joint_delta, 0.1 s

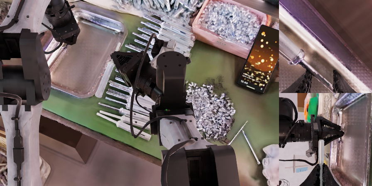R joints 30 121 65 37 -39 73, 412 192 116, 33 91 -25, 2 -27 -96, 5. L joints 25 147 133 -75 6 -115, 457 364 18, 4 -9 -100, 65 76 -4, 27. Camera 74 -32 813, 36 18 -91, 44 -90 0

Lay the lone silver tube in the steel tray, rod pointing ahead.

R500500501501500498495 L500497524478500500501
